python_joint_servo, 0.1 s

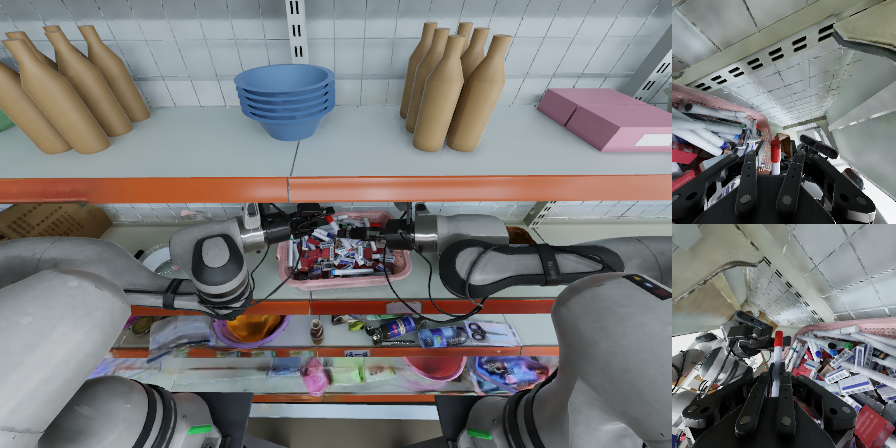R joints 103 -86 -126 -155 -59 185 -13, 397 -11 154, 23 94 -26, 59 -35 -73, 14. L joints -103 -91 122 -159 31 203 15, 442 29 176, 46 -88 -16, -22 -28 93, 47. Camera -28 0 622, 70 1 -71, 1 -100 -1
right.servo_j([1.790, -1.509, -2.195, -2.704, -1.031, 3.238, -0.226])
right.gripper.move(0.014)
left.servo_j([-1.802, -1.588, 2.136, -2.784, 0.539, 3.536, 0.254])
left.gripper.move(0.047)

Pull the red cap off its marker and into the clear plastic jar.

right.gripper.move(0.000)
left.servo_j([-1.797, -1.580, 2.137, -2.790, 0.537, 3.534, 0.261])
left.gripper.move(0.046)
